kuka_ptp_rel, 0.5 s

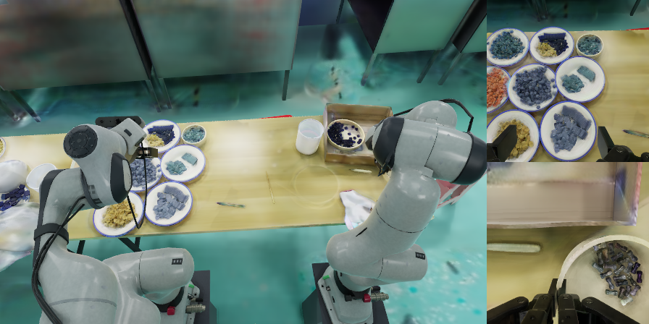R joints -11 15 -20 -137 5 151 -25, 427 -581 73, -1 -5 -100, -18 -98 5, 4. L joints 4 -65 5 -161 2 125 8, 349 361 409, 50 1 -87, -2 -100 -2, 87. Camera -200 35 1171, 55 -1 -84, -6 -100 -3

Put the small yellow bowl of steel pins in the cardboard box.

R: PTP_REL {A1 -0.01, A2 0.00, A3 -0.01, A4 0.00, A5 0.01, A6 0.05, A7 -0.03}
R: GRIP(0.0)
